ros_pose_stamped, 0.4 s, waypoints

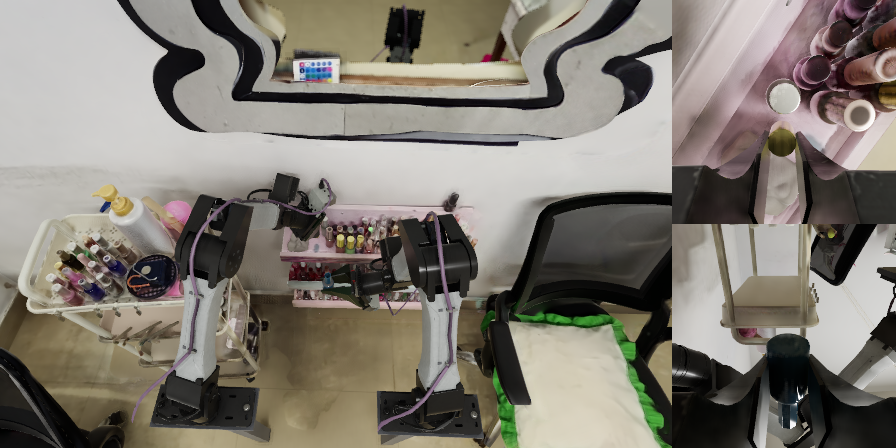R 279 -9 100, -6 93 -35, -100 -6 1, 27. L 475 36 44, 37 -58 -73, -83 -56 2, 20. Camera -97 -41 950, 55 1 -83, 3 -100 0
right_pose: {position: {x: 0.2793, y: -0.0088, z: 0.0999}, orientation: {x: -0.598, y: 0.565, z: 0.416, w: 0.388}}
right_gripper: {position: 0.0274}
left_pose: {position: {x: 0.4754, y: 0.0356, z: 0.0441}, orientation: {x: 0.821, y: -0.434, z: 0.322, w: 0.183}}
left_gripper: {position: 0.0201}

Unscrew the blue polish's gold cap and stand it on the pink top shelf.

right_pose: {position: {x: 0.2792, y: -0.0088, z: 0.0999}, orientation: {x: -0.598, y: 0.565, z: 0.417, w: 0.388}}
right_gripper: {position: 0.0000}
left_pose: {position: {x: 0.4783, y: 0.0356, z: 0.0317}, orientation: {x: 0.821, y: -0.431, z: 0.326, w: 0.180}}
left_gripper: {position: 0.0000}
